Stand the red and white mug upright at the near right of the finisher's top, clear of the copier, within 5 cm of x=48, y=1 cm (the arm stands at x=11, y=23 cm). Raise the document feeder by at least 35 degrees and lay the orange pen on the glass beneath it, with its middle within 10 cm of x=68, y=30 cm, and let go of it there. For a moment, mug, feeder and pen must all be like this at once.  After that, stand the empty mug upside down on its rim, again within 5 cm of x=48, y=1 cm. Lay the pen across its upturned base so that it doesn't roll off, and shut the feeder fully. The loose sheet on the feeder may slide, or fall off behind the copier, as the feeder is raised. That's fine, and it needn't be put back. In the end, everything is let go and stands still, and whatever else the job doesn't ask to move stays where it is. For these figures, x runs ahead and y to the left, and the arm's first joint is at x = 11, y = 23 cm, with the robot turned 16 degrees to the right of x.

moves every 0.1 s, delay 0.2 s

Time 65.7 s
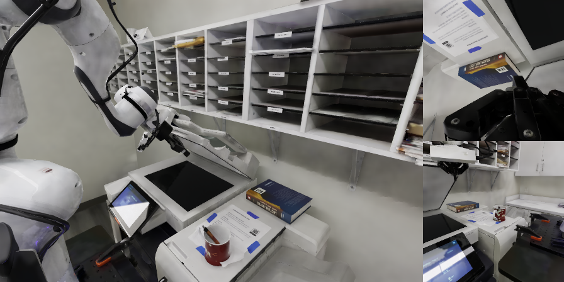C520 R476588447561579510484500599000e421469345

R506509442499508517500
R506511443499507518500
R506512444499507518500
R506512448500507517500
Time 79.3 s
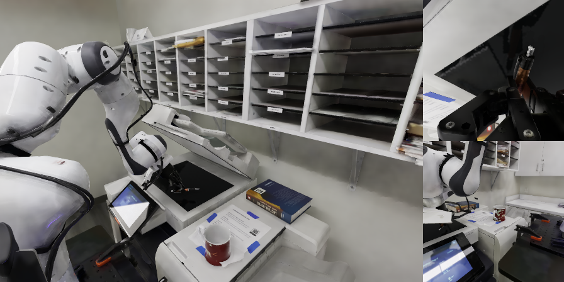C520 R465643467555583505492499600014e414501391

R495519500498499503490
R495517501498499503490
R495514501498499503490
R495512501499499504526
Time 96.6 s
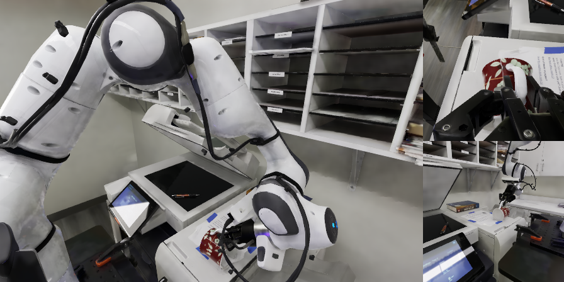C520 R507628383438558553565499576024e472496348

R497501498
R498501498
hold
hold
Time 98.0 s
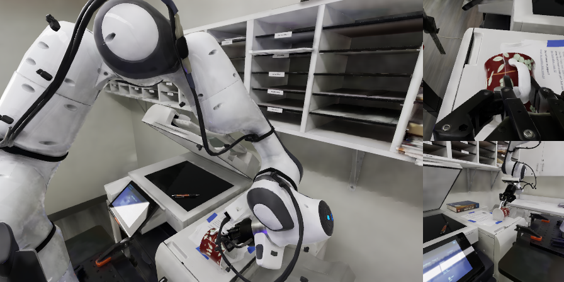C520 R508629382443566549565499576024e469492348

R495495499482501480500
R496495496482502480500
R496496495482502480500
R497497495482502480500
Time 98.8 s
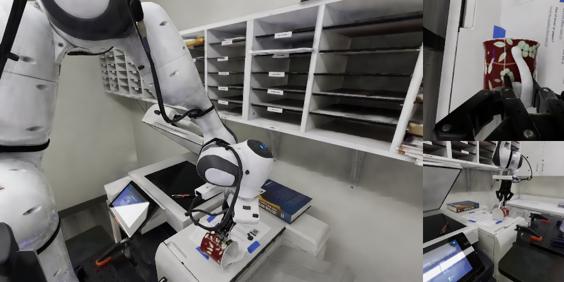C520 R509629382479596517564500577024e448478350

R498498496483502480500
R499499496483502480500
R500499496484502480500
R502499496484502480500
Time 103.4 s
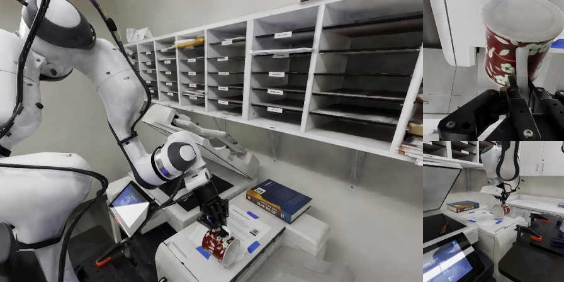C520 R511625379541584464566500575013e414485375

R506497500522498523490
R507497505523498522490
R508498506522498521490
R507501505520498520490
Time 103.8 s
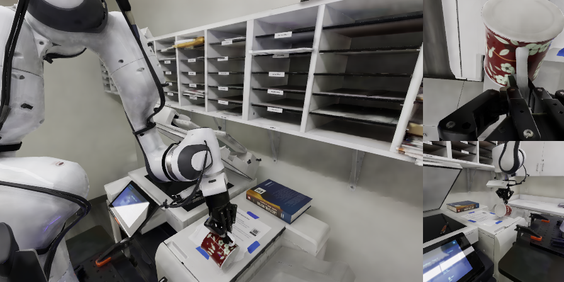C520 R513626374517597482567502575013e433476358

R506506503519497520490
R504512503519497520490
R503517503518497521490
R503522503518498521490
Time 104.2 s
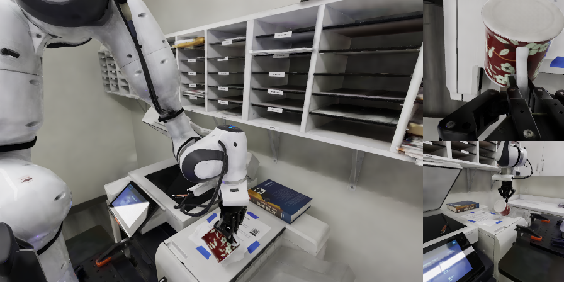C520 R515625374497600503566500575013e442475348

R504527504518498521490
R504532505518499521490
R503536506518499521490
R503538507517499521490
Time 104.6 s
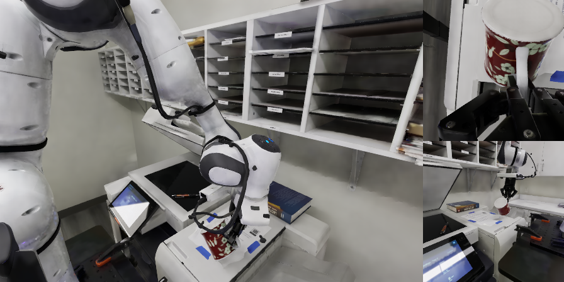C520 R515626373477595521566499576013e450478346

R502539508517499520490
R502539509516499519490
R501538511516500518490
R500537512515500517490
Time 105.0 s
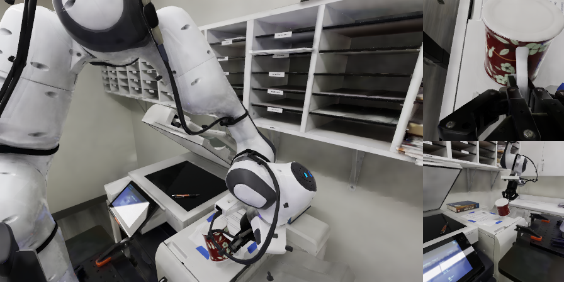C520 R515630372461586533565500576013e461485347

R499535512514501516490
R499534512514501514490
R498533513513501514490
R497532513513502513490
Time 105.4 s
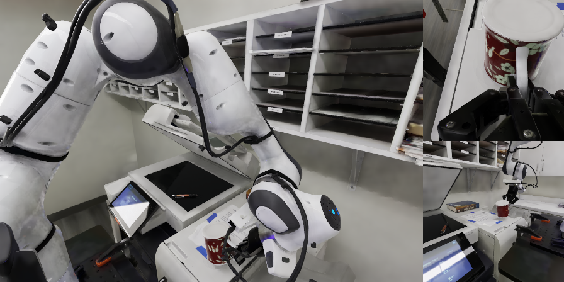C520 R515636372448575542564501577013e472494347

R497531513512502512490
R497527513510502509490
R497526512508502507490
R497525512506502505490
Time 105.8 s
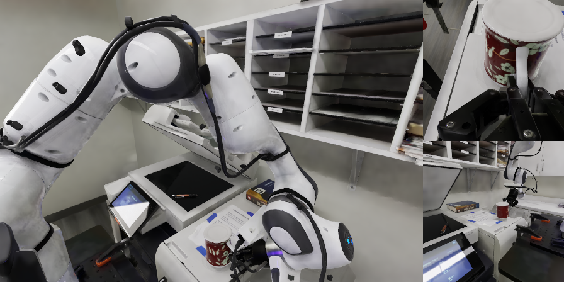C520 R515640372440564548564501577013e479503345

R496524513505502504490
R495524512505502504490
R494523512505502504490
R494521511505502504490
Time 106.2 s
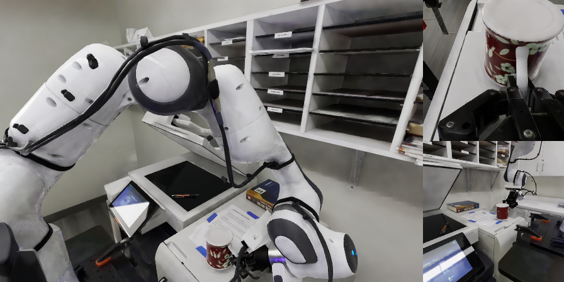C520 R516643373439563549563501577013e482507345

R494519511505503503490
R494517510505503503490
R493516510505503503490
R493516510504503503522
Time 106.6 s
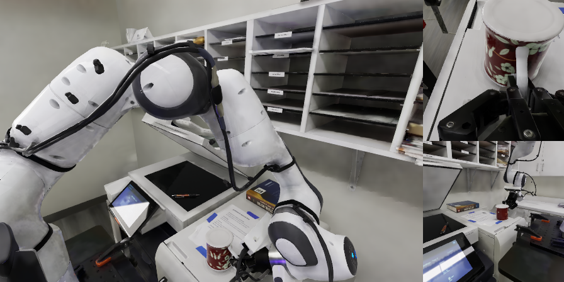C520 R516644373439562549563501578013e483509345

R493516511504503503522
R493515509503502503522
R496513504502501502514
R499509501501500501505
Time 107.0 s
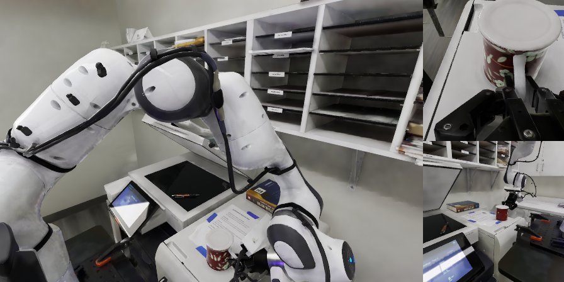C520 R515646375439560552565500576025e483510345

R501505500
hold
R501498500
R500497500
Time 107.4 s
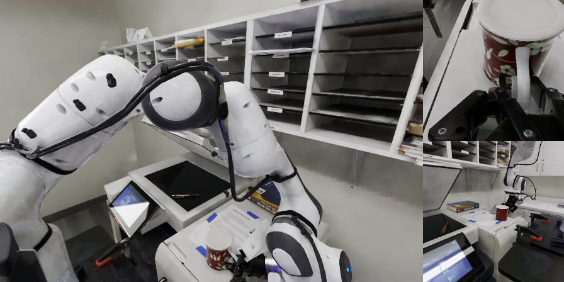C520 R514649375438558553565500576035e485513345

R499498499
R499498499
R499498499
R499498499
R499498499
R499498499
R499498499
R498498499
R498498499
R498499499
R497499499
R497500499
R498500499
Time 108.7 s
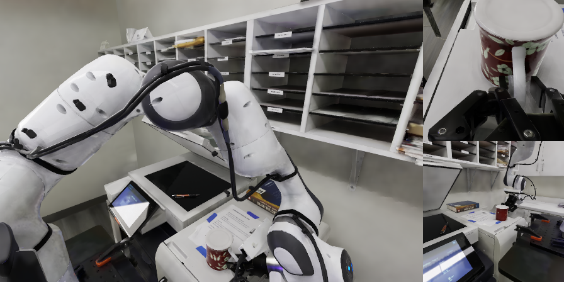C520 R515648376438558553565499576035e485513345

hold
hold
hold
R506494493
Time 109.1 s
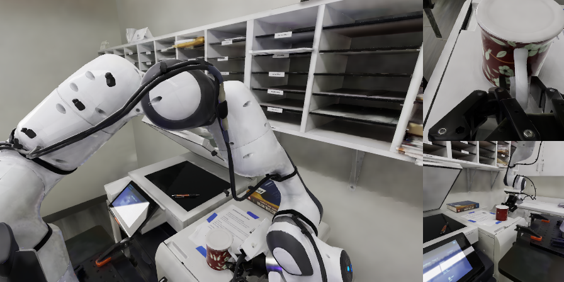C520 R515648376438558553565500576035e485512344

R513488487
R519474481498499497500
R524463478497498495500
R515454486495496489500
R504450495493493484500
R491449503491492480500
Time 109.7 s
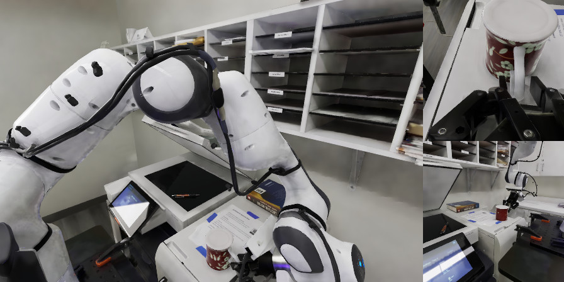C520 R519642371440561551564498577035e482508343

R483451507489491476500
R476455512489491475500
R471458514490491475500
R467469519491492477500
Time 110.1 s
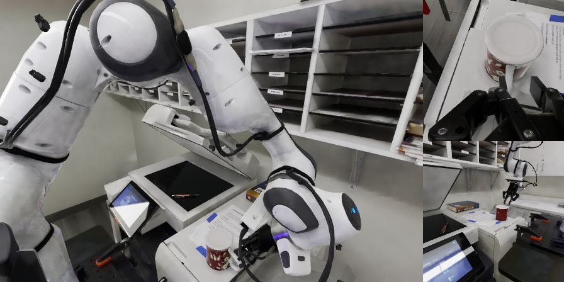C520 R520628371449575542556493583035e470492344

R465479523492493479500
R470488520493495483500
R471495523494496484500
R473499526494496485500
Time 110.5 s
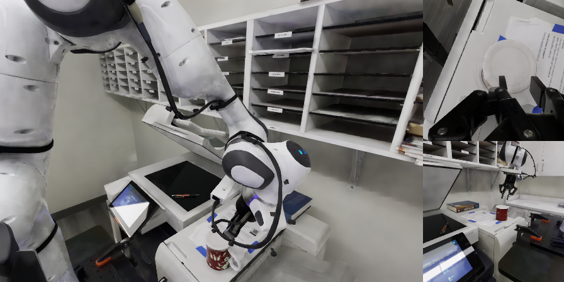C520 R511618378463588531546488588035e451477342

R473501530494496485500
R482500523495497488500
R482500525496497488500
R482500526496497487500
